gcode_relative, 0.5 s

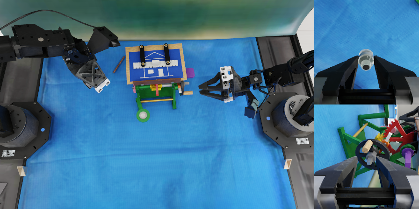R 97 -167 100, -4 96 -29, 12 29 95, 29. L 120 196 144, 3 -3 -100, -71 -71 0, 23. Camera -207 3 771, 36 -1 -93, -3 -100 0

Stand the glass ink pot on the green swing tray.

T1 G91 G1 X0.0 Y0.0 Z0.0 A0.0 B0.0 C0.0 S30.2
T2 G91 G1 X-54.1 Y-31.2 Z14.2 A-0.3 B-0.2 C11.8 S10.6
